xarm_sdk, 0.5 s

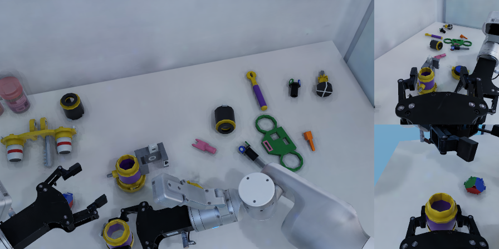R 430 71 61, 4 97 -26, 100 -4 -3, 46. L 489 105 160, 49 -87 -8, -87 -49 1, 68. Camera 205 -3 744, 53 -12 -84, -21 -98 0
right.set_servo_cartesian([430.4, 70.6, 60.7, -174.3, -75.0, 82.0])
right.set_gripper_position(557)
left.set_servo_cartesian([489.5, 105.4, 159.6, 171.7, -85.1, -52.4])
left.set_gripper_position(827)

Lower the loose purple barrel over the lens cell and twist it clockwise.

right.set_servo_cartesian([431.2, 75.7, 47.5, -177.5, -75.3, 86.5])
right.set_gripper_position(10)
left.set_servo_cartesian([489.4, 105.3, 159.5, 171.2, -85.0, -51.9])
left.set_gripper_position(830)
